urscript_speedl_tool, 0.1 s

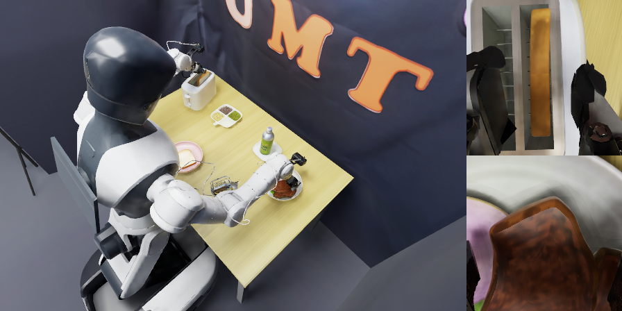R 292 1230 717, 36 91 21, 64 -7 -77, 85. L -179 1025 1332, 38 71 60, 84 0 -54, 35. Camera 1256, 0 81 58, 100 0 0

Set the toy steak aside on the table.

speedl(in_tool([0.000, 0.000, 0.000, 0.00, 0.00, 0.00]), a=5) # right
rq_move(93) # right
speedl(in_tool([0.000, 0.000, 0.000, 0.00, 0.00, 0.00]), a=5) # left
rq_move(181) # left
